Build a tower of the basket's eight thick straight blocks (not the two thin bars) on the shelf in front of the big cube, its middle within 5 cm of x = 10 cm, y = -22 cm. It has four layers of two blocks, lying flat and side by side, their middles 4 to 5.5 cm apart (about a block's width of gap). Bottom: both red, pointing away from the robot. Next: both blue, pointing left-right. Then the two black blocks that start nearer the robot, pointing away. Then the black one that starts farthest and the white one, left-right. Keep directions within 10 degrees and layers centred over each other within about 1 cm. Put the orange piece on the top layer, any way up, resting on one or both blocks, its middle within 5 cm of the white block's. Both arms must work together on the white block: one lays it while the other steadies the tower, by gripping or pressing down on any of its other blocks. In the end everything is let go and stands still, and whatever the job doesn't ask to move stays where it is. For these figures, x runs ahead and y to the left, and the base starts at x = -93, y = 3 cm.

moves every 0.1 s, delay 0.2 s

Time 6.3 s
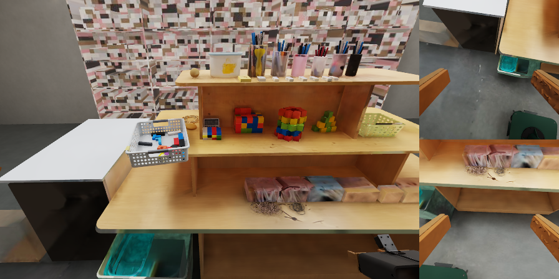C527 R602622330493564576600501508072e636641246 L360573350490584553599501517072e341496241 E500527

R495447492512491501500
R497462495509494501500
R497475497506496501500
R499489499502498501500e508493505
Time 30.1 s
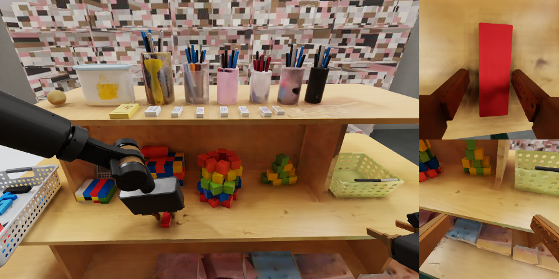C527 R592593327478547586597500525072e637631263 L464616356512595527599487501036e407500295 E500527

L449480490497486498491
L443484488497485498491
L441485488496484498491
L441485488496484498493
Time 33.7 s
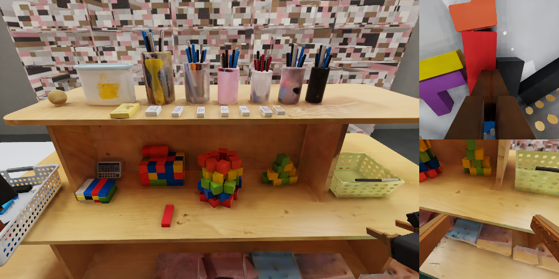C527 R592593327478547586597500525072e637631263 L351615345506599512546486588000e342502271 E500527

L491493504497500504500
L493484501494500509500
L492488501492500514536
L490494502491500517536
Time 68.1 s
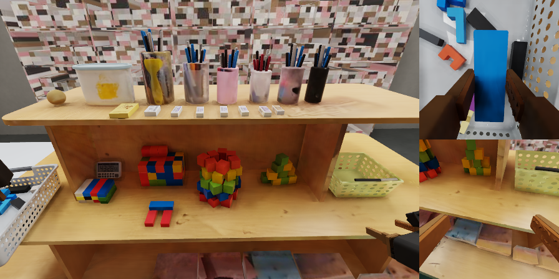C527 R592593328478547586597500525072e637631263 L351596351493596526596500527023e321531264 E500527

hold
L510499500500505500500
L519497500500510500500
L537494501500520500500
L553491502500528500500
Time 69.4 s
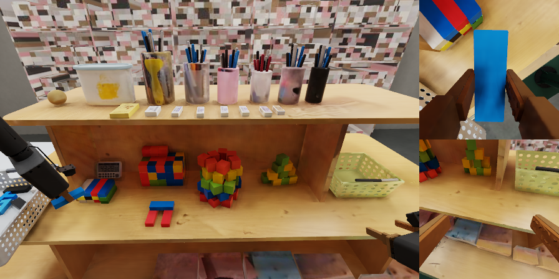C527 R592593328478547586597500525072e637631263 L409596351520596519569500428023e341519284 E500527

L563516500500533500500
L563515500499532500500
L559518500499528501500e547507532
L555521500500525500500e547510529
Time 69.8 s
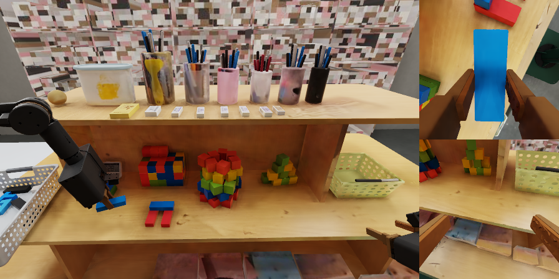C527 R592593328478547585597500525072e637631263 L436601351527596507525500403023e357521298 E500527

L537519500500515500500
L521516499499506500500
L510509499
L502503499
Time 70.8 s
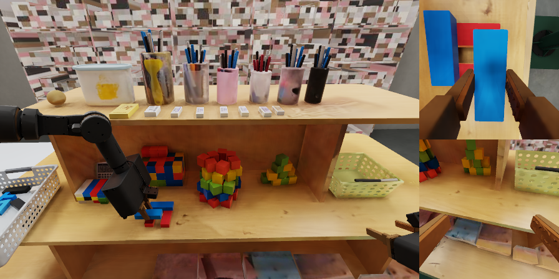C527 R592593328478547585597500525072e637631263 L454610351527596499500499400023e373525308 E500527

L511510501
L506510500
L502510500
L500505500500500500514
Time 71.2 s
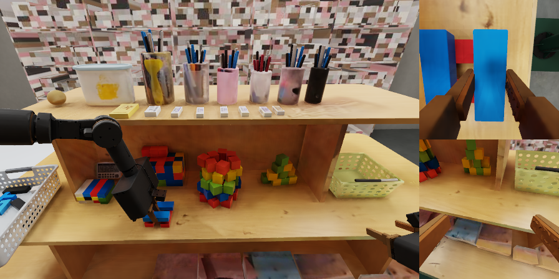C527 R592593328478547586597500525072e637631263 L460613351528596499500499400023e377526309 E500527

L499501500500500500514
L500500500500500500508
hold
hold
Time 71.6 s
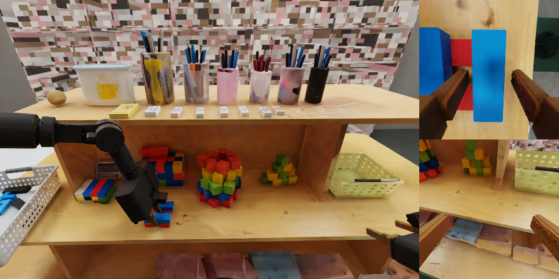C527 R592593328478547586597500525072e637631263 L460614351528596499500499400036e378527310 E500527

hold
L499491500
L498481500500498501500
L477477500499484500500
L455477499498471500500
L442481500498465500500
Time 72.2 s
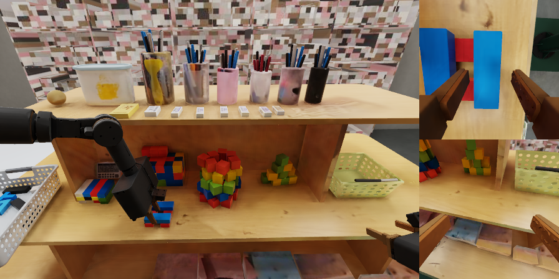C527 R592593327478547586597500525072e637631263 L456609351528596501511498401036e373523306 E500527

L438485500498462500500
L435486499497460500500
L436486499497460500500
L437486499498461500500
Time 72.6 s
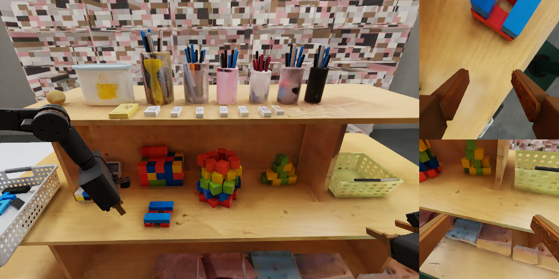C527 R592593328478547585597500525072e637631263 L429602351523597511565494424036e357514294 E500527

L437486499498461500500
L436487498497461500500e482484467
L436488499498461500500e485486470
L436490500498460499500
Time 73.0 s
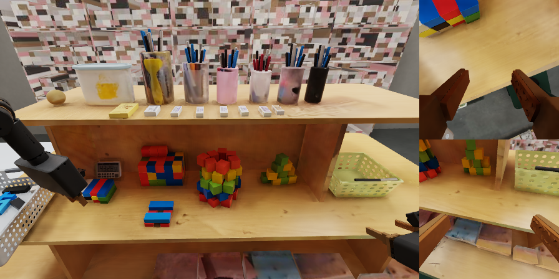C527 R592593328478547585597500525072e637631263 L401597351512598518597492476036e346508280 E500527

L437494499498460498500
L437498506499460497500
L437500511500459497500
L441504521500460497500
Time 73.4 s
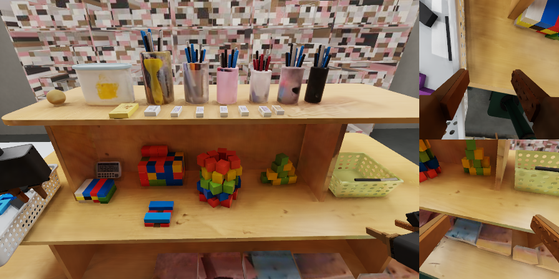C527 R592593328478547585597500525072e637631263 L373595352503598520592490538036e340506272 E500527

L445507530500460497500
L456523527499467498500e514506527
L466537523499475498500
L481534511499487499500
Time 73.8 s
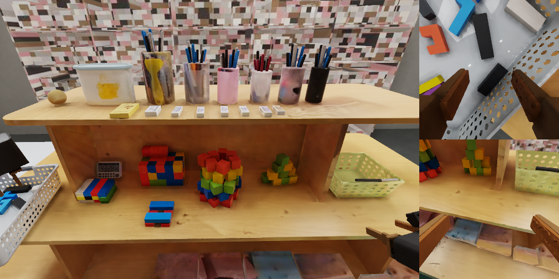C527 R592593328478547585597500525072e637631263 L349598363495598520555486582036e341507275 E500527

L495527502
L500514500
L500503499
hold
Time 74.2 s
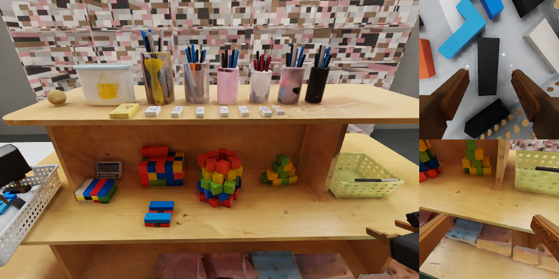C527 R592593328478547585597500525072e637631263 L345609366494598519545486588036e343511282 E500527

hold
L501505500
L501510500
L501513499
L501513499
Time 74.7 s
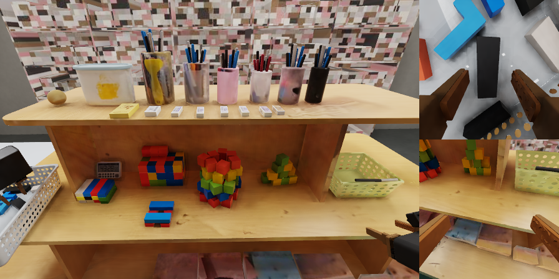C527 R592593328478547585597500525072e637631263 L345610367494598519545486588036e343512282 E500527

L500512499
L500510500
L500506500500501500495
L500502500500501500495
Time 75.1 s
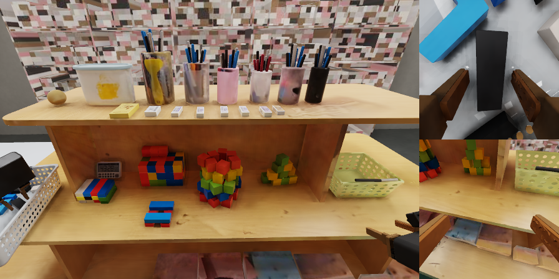C527 R592593328478547585597500525072e637631263 L345616366494598519545486588036e343513283 E500527

L500501500500500500491
L500500500500500500491
L500500500500500500491
L500500500500500500491
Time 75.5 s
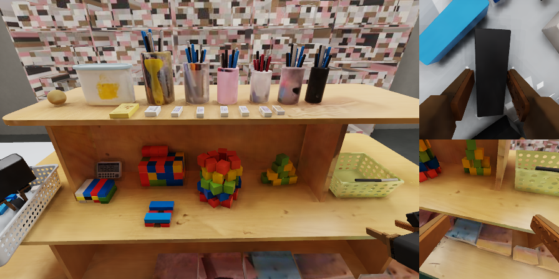C527 R592593328478547585597500525072e637631263 L345617366494598519545486588026e343514284 E500527

L500500500500500500492
L500500500500500500495
L500500500500500500495
L500490500500500500506
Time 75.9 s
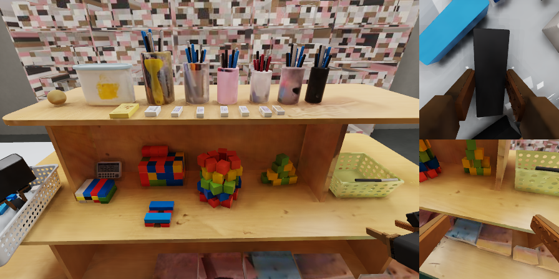C527 R592593328478547585597500525072e637631263 L345617366494598519545486588024e343513283 E500527

L500480500
L503464500
L506451500
L508461502
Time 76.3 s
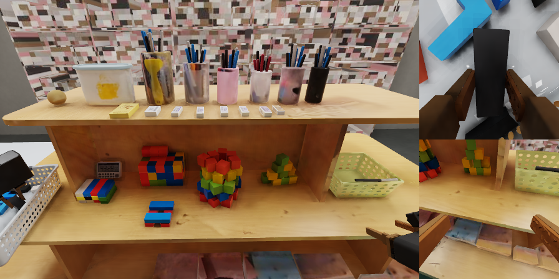C527 R592593328478547585597500525072e637631263 L345609365494598517545487588024e343511282 E500527

L509475501
L505488500
L501497501
hold
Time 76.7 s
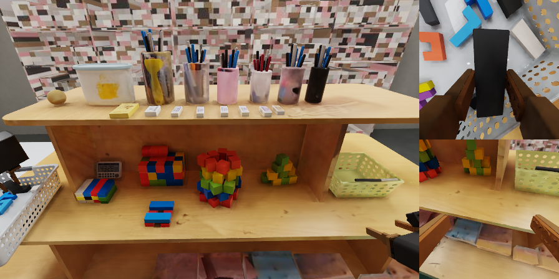C527 R592593328478547585597500525072e637631263 L348597365494598518545486588024e345506279 E500527

hold
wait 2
L503499490500502500500
L505499481500504500500
L511497465500508500500
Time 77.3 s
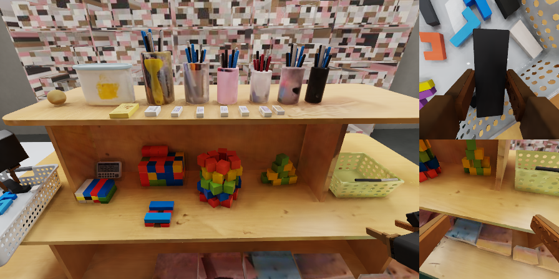C527 R592593327478547586597500525072e637631263 L349596364494598518547486587024e344505276 E500527

L515495451500511500500
L521493445500513500500
L524492445501514499500
L539493459501515499500
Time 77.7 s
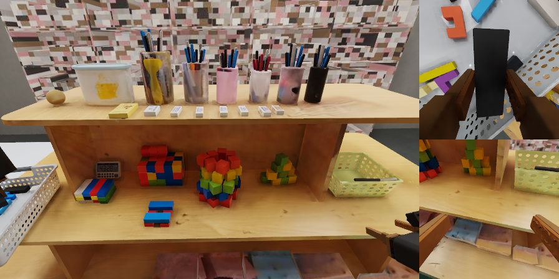C527 R592593328478547585597500525072e637631263 L355595344496598518560488579024e338502263 E500527

L553495473501516499500
L558499490500515500500
L561500503500514501500
L561503508499514501500
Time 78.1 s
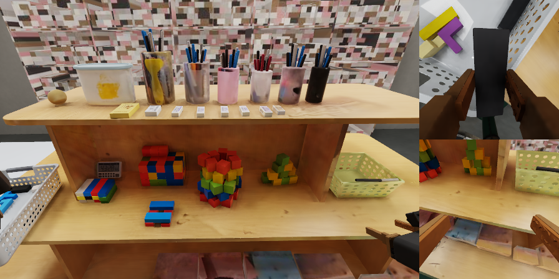C527 R592593328477547585597500525072e637631263 L375593332502598520576485563024e338499256 E500527

L562504510499514500500
L562507511499514501500
L561507512500514501500
L562507513500514500500
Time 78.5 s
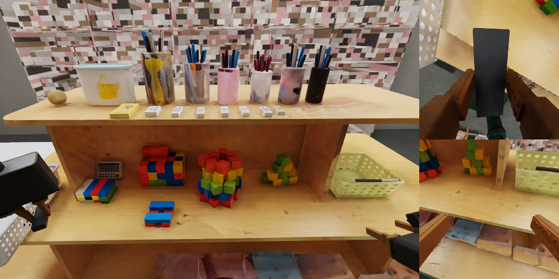C527 R592593328478547585597500525072e637631263 L399594335505598519586486548024e351494267 E500527

L561508513499513501500
L562508513499514501500e547502532
L561508512500514500500
L561508512500513500500
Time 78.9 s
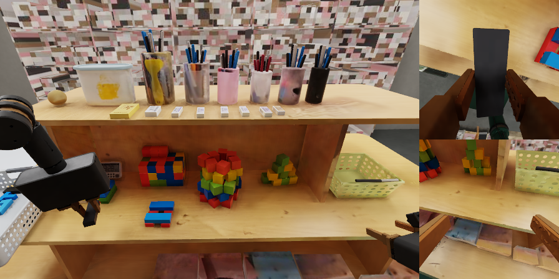C527 R592593327478547585597500525072e637631263 L426596341509598517595487530024e369493281 E500527

L561508512500514500500
L557511515500513500500
L552515516499511501500
L532516515500507500500
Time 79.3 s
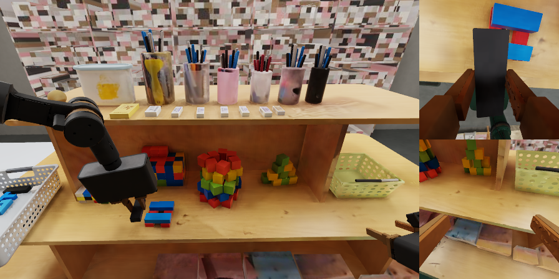C527 R592593327478547585597500525072e637631263 L453599347513598516599486509024e387498292 E500527

L513517511
L504510505
L501503501
hold
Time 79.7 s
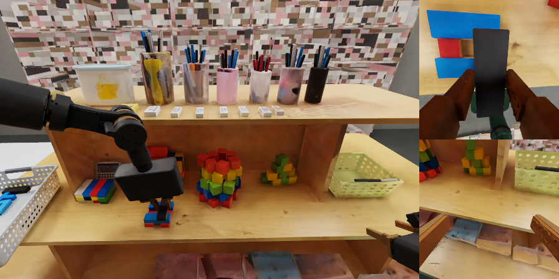C527 R592593327478547585597500525072e637631263 L465605352514598514599486501024e398505300 E500527

hold
L500502506
L499505512
L499508512
L500510510
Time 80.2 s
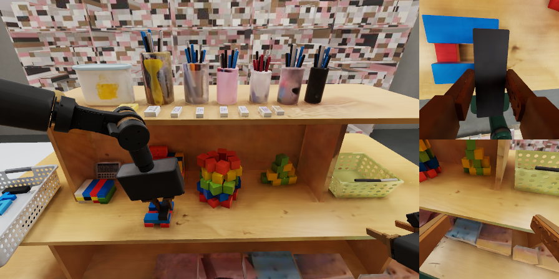C527 R592593327478547585597500525072e637631263 L465606354514598514599486501024e399507301 E500527

L500510506
L499510501
L499506500499501500514
L500501500500500500513
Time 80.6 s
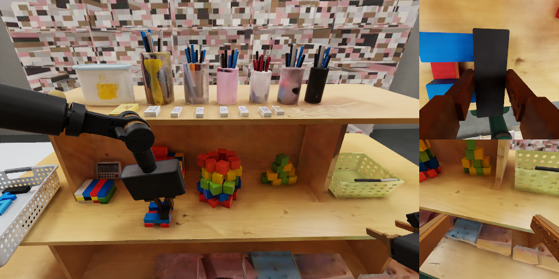C527 R592593327478547585597500525072e637631263 L465610357514598514599486501024e399510303 E500527

L500500500500500500507
hold
hold
hold
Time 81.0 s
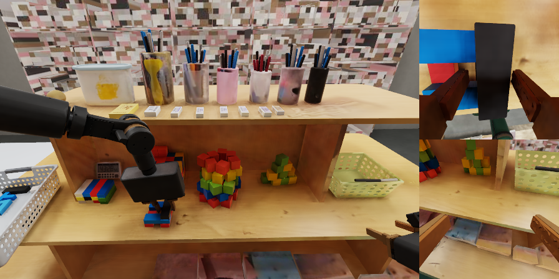C527 R592593327478547585597500525072e637631263 L464611357514598513599486500037e400510304 E500527

hold
L500491500
L499482500
L479479498501499498495
L459479497501498495495
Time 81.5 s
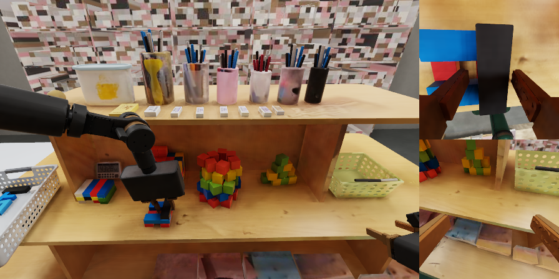C527 R592593327478547585597500525072e637631263 L464609357513598513599487500037e397510303 E500527

L446483497501497493491
L440488496502496493491
L438489495501496493491
L438489494501496493492
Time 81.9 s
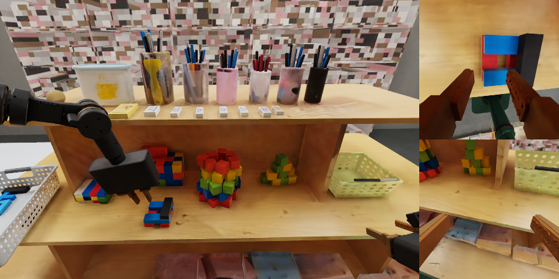C527 R592593328478547585597500525072e637631263 L443601355521596515597478503024e374507296 E500527

L438489495501496492500
L438489495501497492500
L439490495502496493500
L440490495501496492500
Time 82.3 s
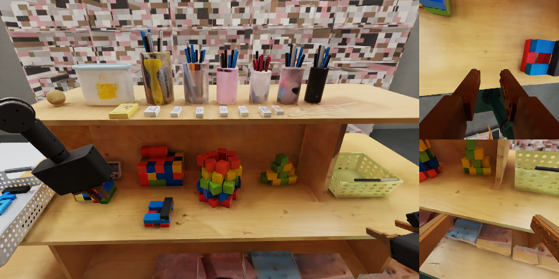C527 R592593328478547585597500525072e637631263 L416597354531593518594468507017e347512284 E500527

L440490496501497492500
L438492496502496492500e462529464
L438495497502496492500
L439496499501496493500
